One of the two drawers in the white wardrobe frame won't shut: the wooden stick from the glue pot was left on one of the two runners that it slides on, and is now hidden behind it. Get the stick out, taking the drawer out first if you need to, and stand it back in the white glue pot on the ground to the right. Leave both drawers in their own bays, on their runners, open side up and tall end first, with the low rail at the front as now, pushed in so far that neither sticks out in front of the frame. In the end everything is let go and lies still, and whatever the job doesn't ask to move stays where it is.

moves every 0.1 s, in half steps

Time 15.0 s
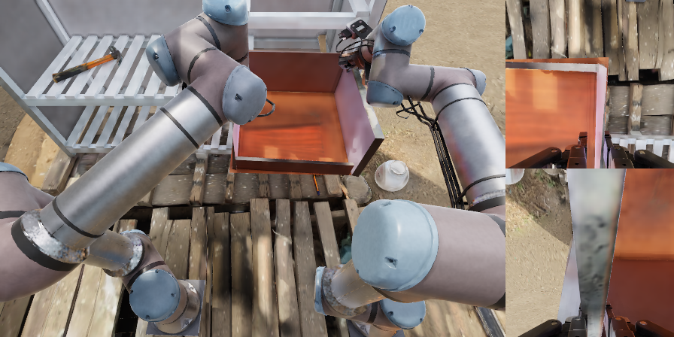C555 R575629439501575566400498503019 L484629384498599517400498503020

R491480474521498515490 L491476472523500513490
R492482456519498511490 L491480452519500511490
R492486434512498507490 L492488432510500507490
R494490416508500504490 L494492418506500504490
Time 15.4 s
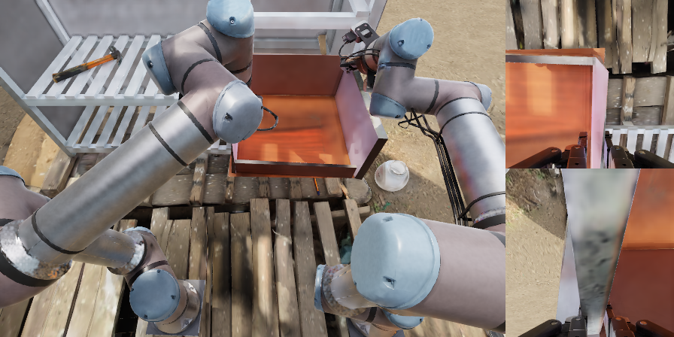C555 R574628434497570572400493502019 L483627379494597524400493503020

R491494404 L489498406
R487498399 L485502399
R474504387 L472508389
R463510378 L462514380
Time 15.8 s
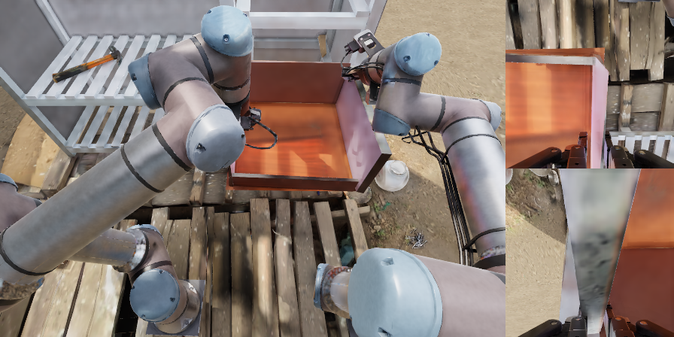C555 R573627422497569573400493503019 L482627367494597525400493503020

R442532387 L440534389
R424552398 L421554400
R404580427 L400582431
R389600454 L387604456
